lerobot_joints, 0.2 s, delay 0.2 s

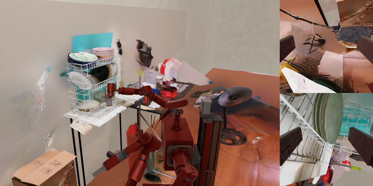R joints 36 100 -47 -28 83 104 -7, 607 -480 116, 28 -87 -41, 12 -39 91, 70. L joints -24 53 115 112 90 140 -37, 475 399 68, 75 -6 -66, -34 -89 -31, 94. Torso joints 360. Base. Head -60 15. Camera 249 1248 794, 3 -94 -34, -100 -4 0
{"right_j1.pos": 36.1, "right_j2.pos": 99.9, "right_j3.pos": -46.8, "right_j4.pos": -27.7, "right_j5.pos": 83.1, "right_j6.pos": 104.1, "right_j7.pos": -6.6, "right_grip.pos": 74, "left_j1.pos": -24.4, "left_j2.pos": 53.0, "left_j3.pos": 114.6, "left_j4.pos": 112.2, "left_j5.pos": 90.1, "left_j6.pos": 140.1, "left_j7.pos": -37.3, "left_grip.pos": 100, "t1.pos": 360.1, "forward.pos": 0.0, "left.pos": 0.0, "turn_left.pos": 0.0, "pan.pos": -59.7, "tilt.pos": 15.0}

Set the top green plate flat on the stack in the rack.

{"done": true}
